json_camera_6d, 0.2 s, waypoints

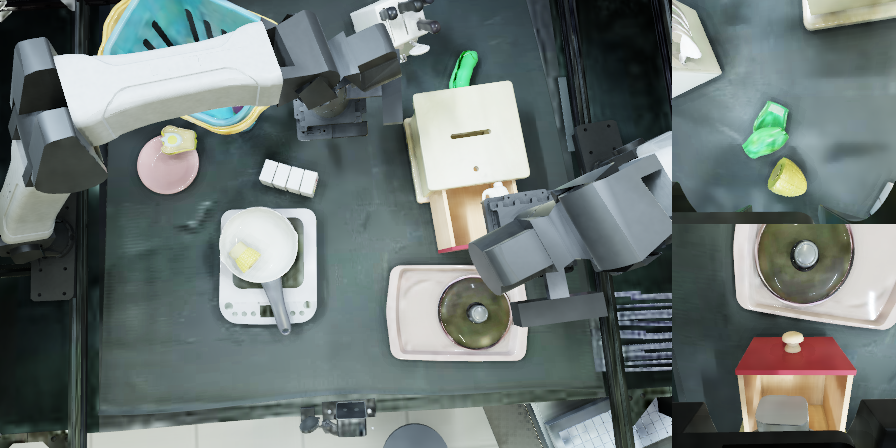R 228 -23 590, 5 11 99, -99 14 3, 36. L -43 -183 682, 12 -12 99, 7 99 11, 58. Camera 721, -1 -13 -99
{"right": {"position": [0.228, -0.023, 0.590], "rotation": [0.140, 0.983, -0.115, -0.989, 0.144, 0.031], "gripper": 0.036}, "left": {"position": [-0.043, -0.183, 0.682], "rotation": [0.991, -0.053, -0.126, 0.067, 0.991, 0.113], "gripper": 0.058}}

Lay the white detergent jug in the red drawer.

{"right": {"position": [0.217, -0.013, 0.629], "rotation": [0.140, 0.982, -0.124, -0.990, 0.139, -0.010], "gripper": 0.000}, "left": {"position": [-0.040, -0.184, 0.718], "rotation": [0.990, -0.058, -0.132, 0.073, 0.991, 0.114], "gripper": 0.058}}
